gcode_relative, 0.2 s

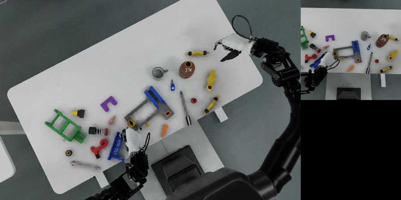R 487 -374 204, -4 82 -57, 100 -2 -9, 51, tips -68 123 183, -64 187 195, -65 125 143, -84 131 131, -103 137 120. L 349 172 52, 3 31 -95, 70 -69 -20, 22, tips 38 115 195, 42 171 209, 45 124 155, 66 127 146, 87 134 139. Camera 343 54 1395, 9 -5 -99, -48 -88 0

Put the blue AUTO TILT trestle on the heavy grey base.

T1 G91 G1 X0.0 Y0.0 Z0.0 A0.0 B0.0 C0.0 S49.7
T2 G91 G1 X3.2 Y1.9 Z-6.6 A0.0 B0.0 C0.0 S29.0
T2 M100 (index) 0.0 0.9 0.1
